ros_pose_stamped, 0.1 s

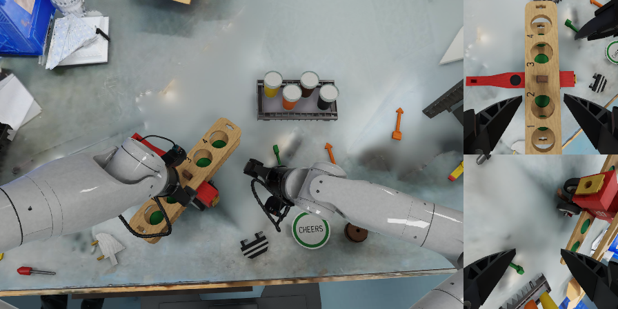R 406 -88 90, 40 38 -83, 31 80 52, 82. L 367 124 169, 20 -16 -97, -65 -76 0, 84. Camera 120 6 1026, 34 -2 -94, -5 -100 0
right_pose: {position: {x: 0.4056, y: -0.0876, z: 0.0902}, orientation: {x: 0.208, y: 0.934, z: 0.241, w: 0.159}}
right_gripper: {position: 0.0817}
left_pose: {position: {x: 0.3670, y: 0.1242, z: 0.1694}, orientation: {x: 0.930, y: -0.345, z: 0.121, w: 0.044}}
left_gripper: {position: 0.0845}

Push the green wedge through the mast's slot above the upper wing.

right_pose: {position: {x: 0.4192, y: -0.0947, z: 0.0747}, orientation: {x: 0.114, y: 0.959, z: 0.174, w: 0.194}}
right_gripper: {position: 0.0823}
left_pose: {position: {x: 0.3669, y: 0.1241, z: 0.1693}, orientation: {x: 0.930, y: -0.345, z: 0.121, w: 0.044}}
left_gripper: {position: 0.0857}
